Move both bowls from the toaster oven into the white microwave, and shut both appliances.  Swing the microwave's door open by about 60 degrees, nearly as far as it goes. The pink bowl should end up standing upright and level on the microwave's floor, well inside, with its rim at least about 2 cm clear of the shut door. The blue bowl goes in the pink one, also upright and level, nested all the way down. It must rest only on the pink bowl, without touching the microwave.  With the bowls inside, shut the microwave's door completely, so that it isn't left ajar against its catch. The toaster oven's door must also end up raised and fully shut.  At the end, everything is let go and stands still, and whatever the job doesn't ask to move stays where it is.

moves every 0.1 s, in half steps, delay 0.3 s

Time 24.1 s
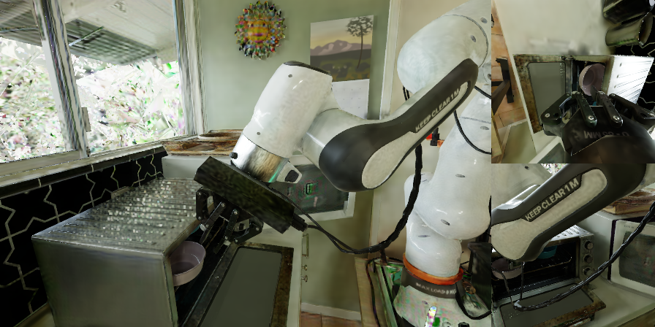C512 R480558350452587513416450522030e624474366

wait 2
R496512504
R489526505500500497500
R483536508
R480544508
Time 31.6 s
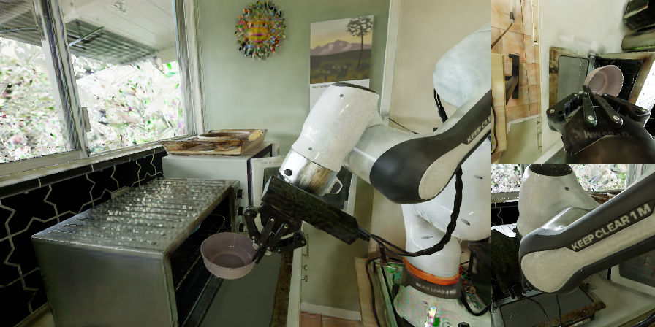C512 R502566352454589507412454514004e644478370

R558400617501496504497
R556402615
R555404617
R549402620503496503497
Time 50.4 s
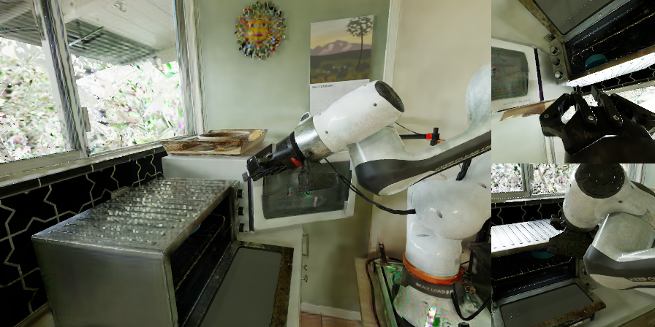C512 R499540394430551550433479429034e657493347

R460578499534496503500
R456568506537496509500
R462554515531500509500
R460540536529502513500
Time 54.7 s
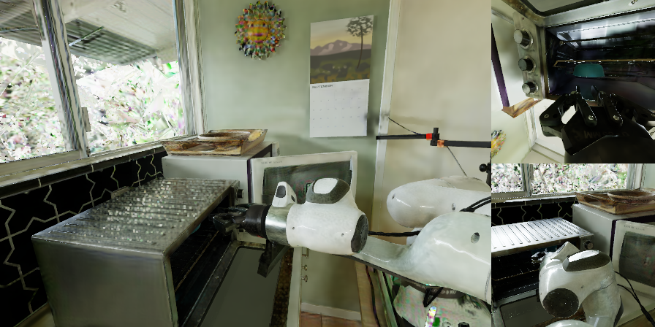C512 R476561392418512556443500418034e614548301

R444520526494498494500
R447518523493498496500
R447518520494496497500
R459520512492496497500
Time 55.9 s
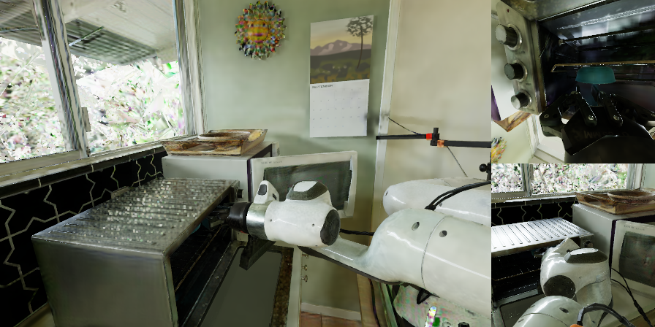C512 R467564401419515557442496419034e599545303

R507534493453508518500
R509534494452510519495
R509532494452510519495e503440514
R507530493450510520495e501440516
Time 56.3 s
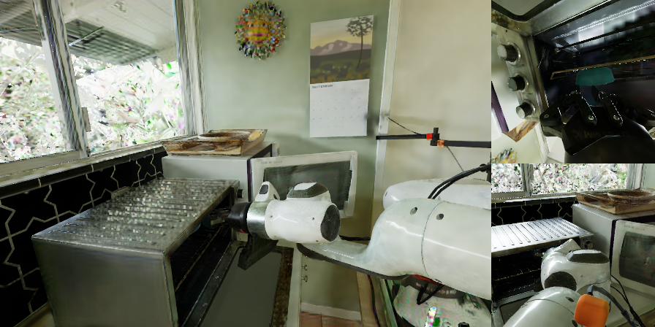C512 R468566400420519556441481422034e599539304

R506528494450510520500
R504524493447510523500
R502522493446512525500
R499518493446512527495
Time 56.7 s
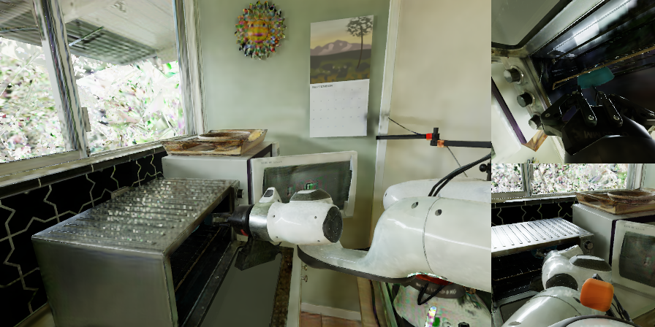C512 R469568400420521556441460430029e600535305

R497514491446512530495
R496512493446510530494
R496512493446510530500
R492510491446510530500
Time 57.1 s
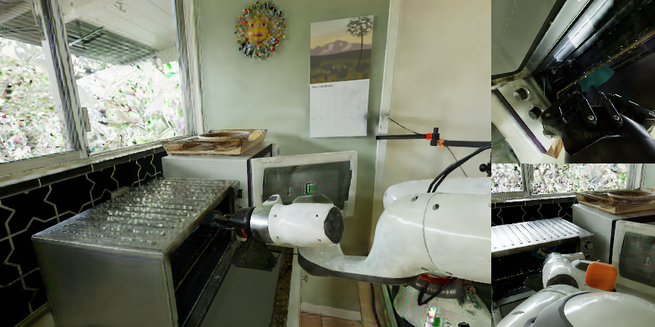C512 R470571400420523555444439444025e600530306

R490512490446508530500
R487512487444508529500
R486512486444508529500
R482512484444508529495
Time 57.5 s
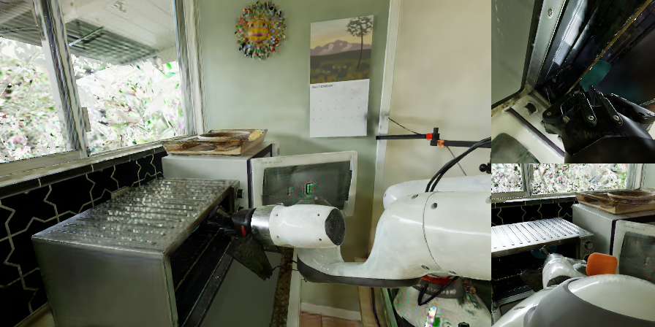C512 R470571399420523555452421463021e600528307

R479512484444506529495
R476512481444506529495
R475512483444506529500
R475508485454504522495
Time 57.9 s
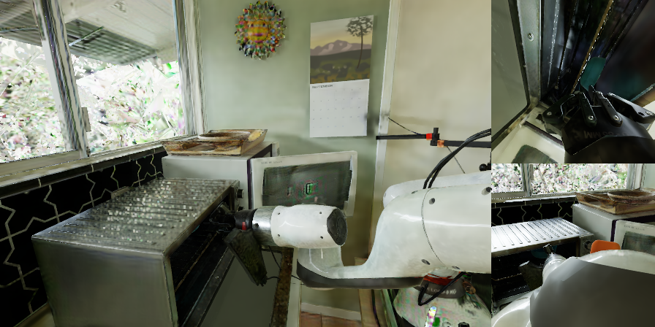C512 R471572398419524554462409484018e600524309

R476504487464502518500
R479500490474500511493e480476517
R480498491480500508500e484484512
R483498488484498504492
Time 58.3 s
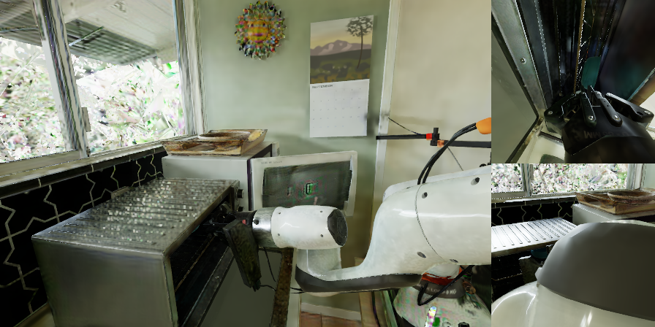C512 R470573397418525552473404504013e598521310

R486496488487498498500
R495496483482498490500
R505500479478498483500
R512506475472498474500
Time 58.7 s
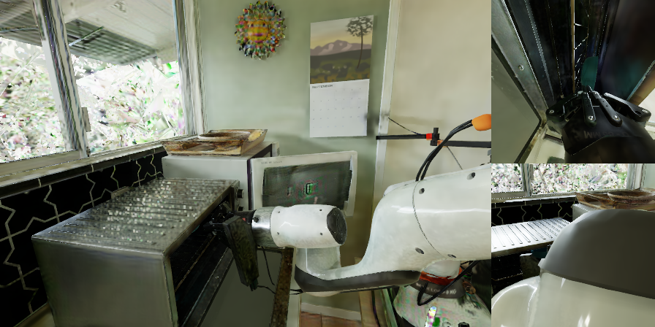C512 R470573396418525551476403510005e598519311

R519514473469498466500
R522518473468498461490
R520520475468496461497
R519522476467496463498
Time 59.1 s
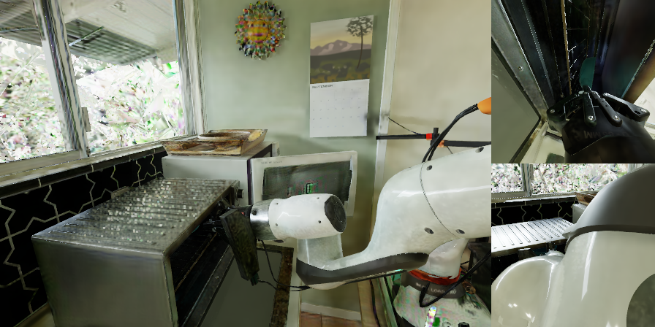C512 R470571395420533551470406514003e602512315

R517524478468496464500
R509522480474496470500
R505518479476494473500
R502514479476496473500
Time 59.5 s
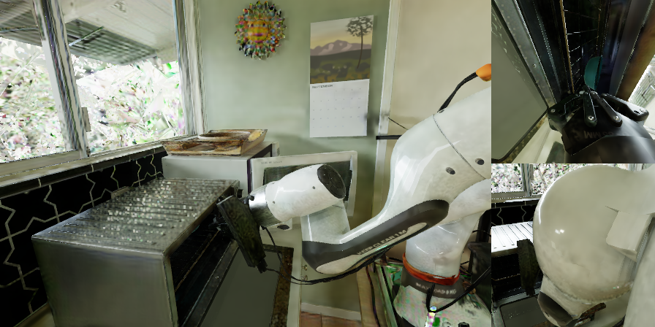C512 R474571393428551547456414525000e611497325

R499508482481496477500
R495504483483496483500
R492502486486496486500
R490500490489498489500
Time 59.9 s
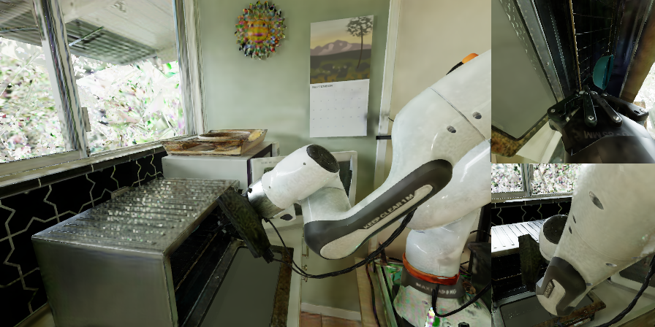C512 R478573392436564542445423533000e615488335

R487498493492498491500
R486496494494498494500
R485494496496498496500
R486494497
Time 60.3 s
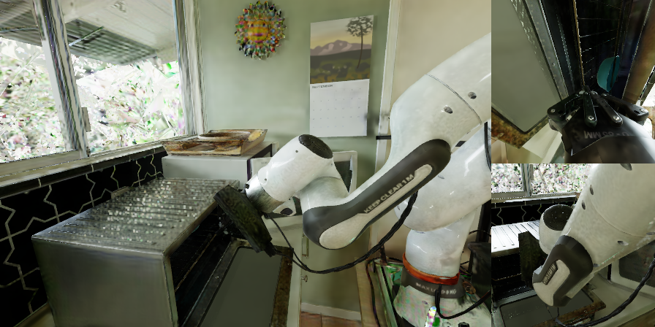C512 R479574390440570538439429536000e616484340

R486492497
R487494498
R490496498
R494500497
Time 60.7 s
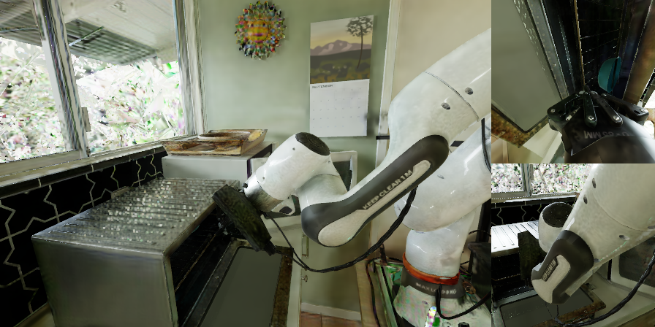C512 R479574390441572537438430536000e616483342

hold
hold
hold
hold
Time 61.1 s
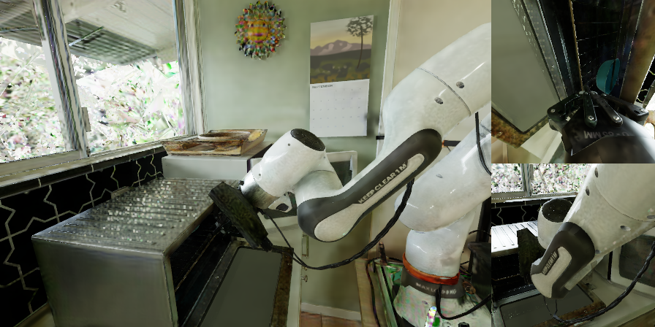C512 R477574390441573535437432537000e615482344

hold
R526490495503500500515
R553484488504500501515
R554478490518494499516
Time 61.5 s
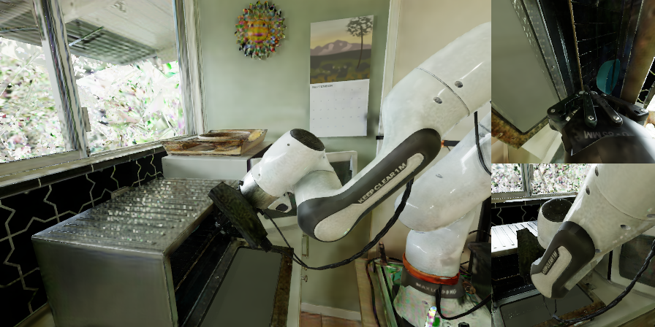C512 R477574389441573535437432537000e615482344

R550478497533488496506
R537478509547484494505
R528478517554482492500
R522480520558480491500
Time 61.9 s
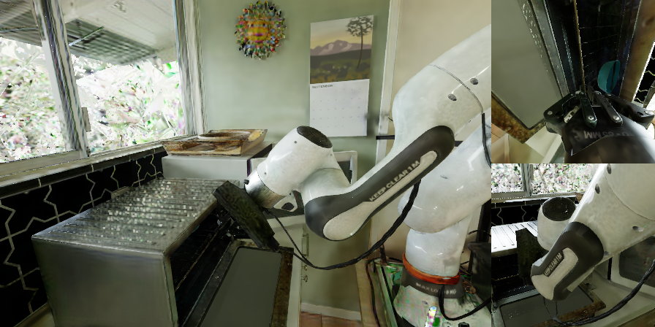C512 R480573387441573535436432535017e620483343

R519480526561480491500
R517480529562480490500
R515478530562480490500
R514476529564480491505
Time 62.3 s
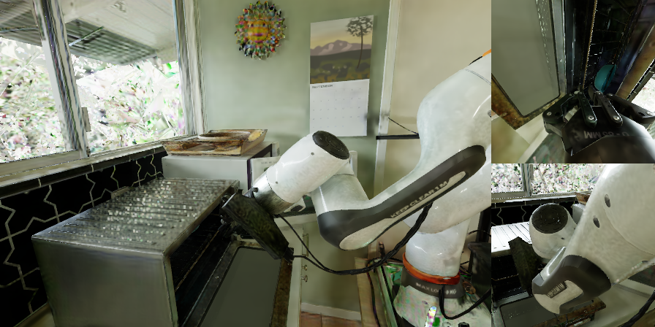C512 R483570385440567544431429513021e626488335

R512476527564480491505
R511476526562478493506
R510474524562476493500
R508474523562476493500
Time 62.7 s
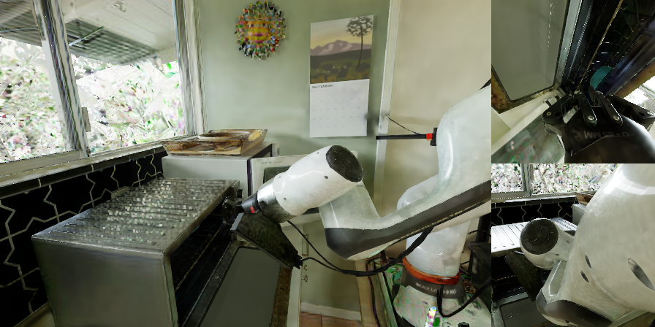C512 R485569386439558554427433488024e629497326

R508474523562476493500
R507474521562476493500
R507474521564476491500
R507474521564476491506
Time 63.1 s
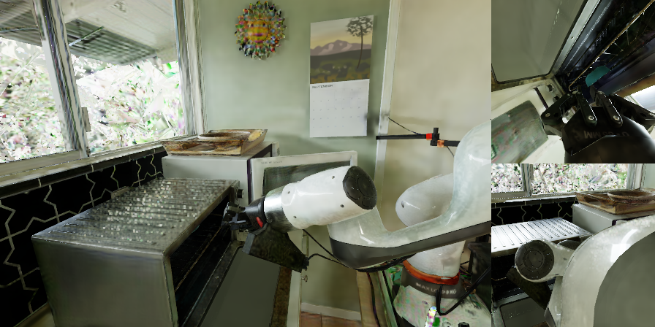C512 R486567387435545561426443463028e631507318

R505472520564476491506
R490476524564476491500
R476478526561476491500
R476482526547482494500
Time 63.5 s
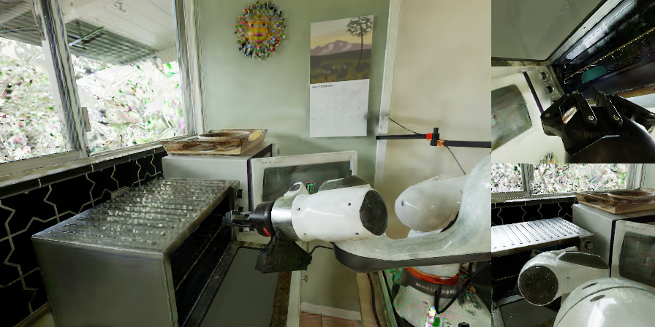C512 R486565387430532563429460442031e632519311

R471484528543486495500
R471488522537488495500
R470490512534488495500
R470490509531488495500
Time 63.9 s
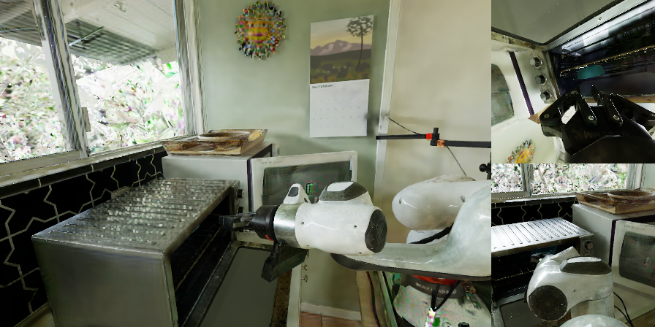C512 R484563389425521562434477428034e629532305

R474490508527490496500
R476492510526490495500
R476492510526490495500
R474494508526490495500
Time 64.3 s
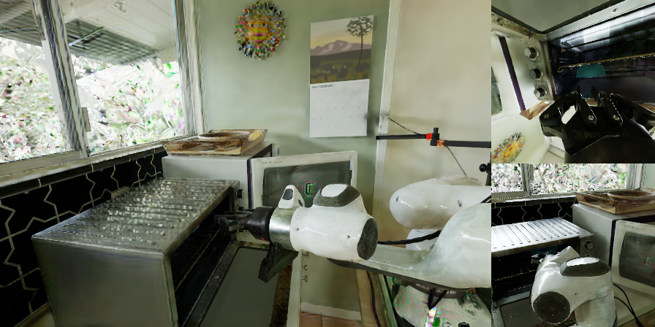C512 R480563391422515561437488423034e623541302

R480494508521492496500
R486496505516492496500
R490496504511494497500e482522498
R494496503509494497500
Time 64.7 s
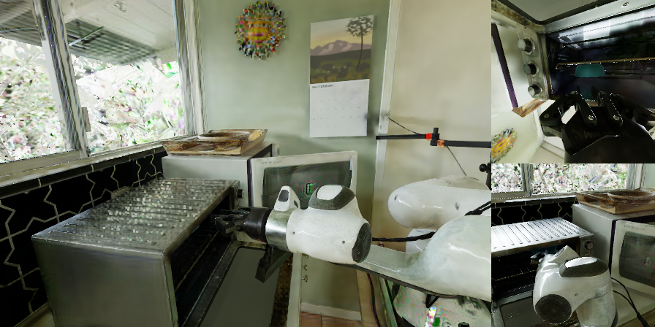C512 R478562392421511560439495421034e619547301

R494496503507496499500
R496496504507496499500
R497496506506498500500
R500496506
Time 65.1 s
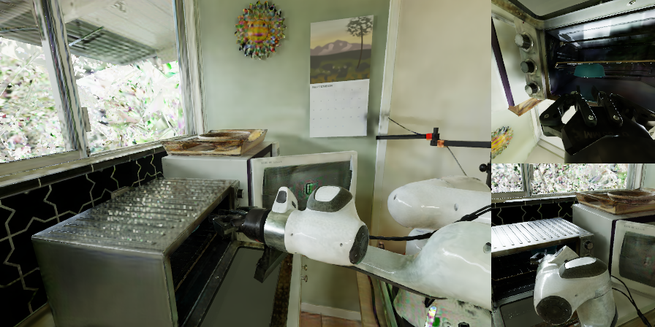C512 R477562392420509559440498420034e617550301

R501496504
hold
hold
hold
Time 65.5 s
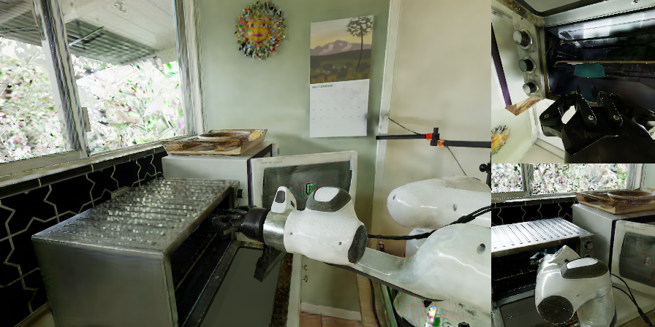C512 R476562392420508559441500419034e616551301

hold
hold
hold
hold
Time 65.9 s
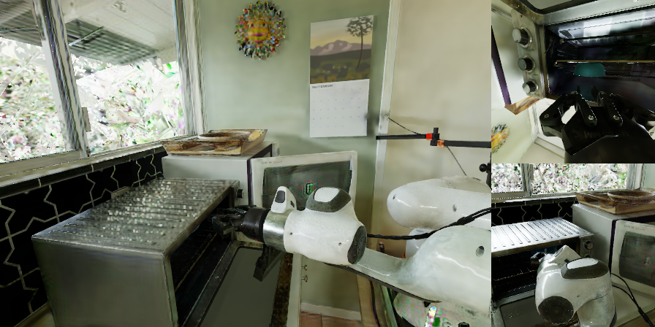C512 R476562393419508559441501419034e616552301

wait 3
R487502507
R474502517
R461504526499500499500
R450506535e418488507
R444506534
R443508530
R444512526
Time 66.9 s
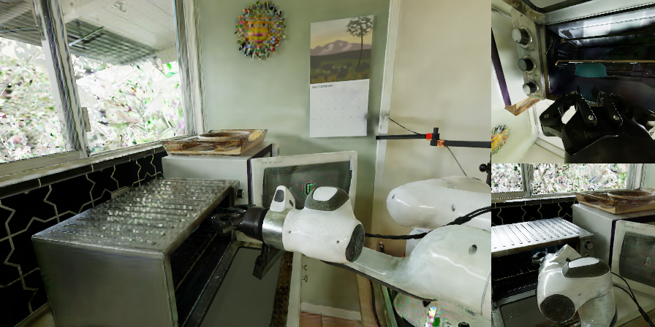C512 R475561394419508559441500419034e613552301

R449510522
R460512516494498497500
R470514509492500497500
R483518503486500497500e477446508
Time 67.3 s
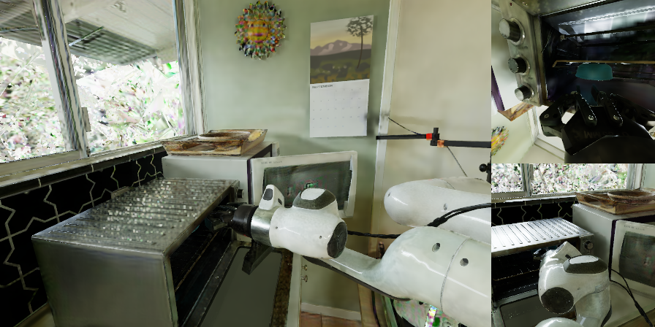C512 R469562399420507559441501419034e604553302

R492522497480500497500e490432507
R497528494476500498500
R501528496475502497500
R504528496466504502500
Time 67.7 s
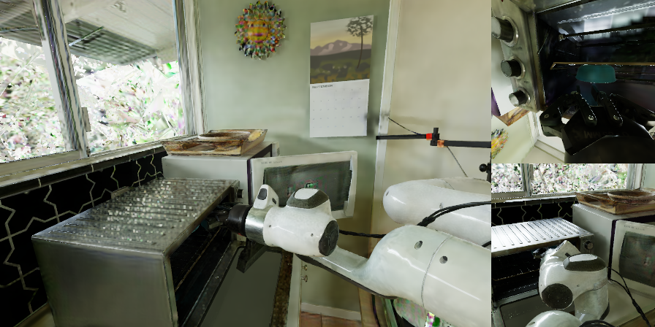C512 R467563401420508559441499419034e600552303

R506526497460506508500
R509528497453508512500
R510530496450508515500
R510532496450508515500
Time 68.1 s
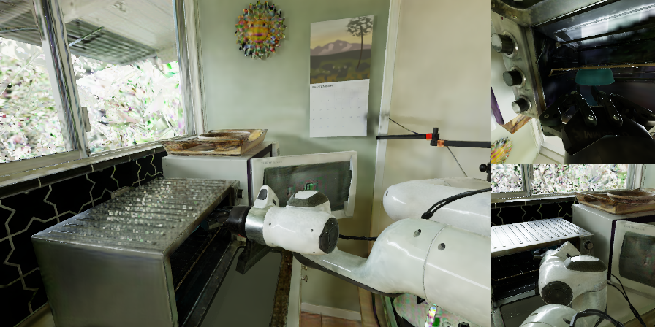C512 R467565400420512558441490420034e599546303

R509532494449508516500
R509530494449510516494
R506528494449510519494
R503522494447510523493
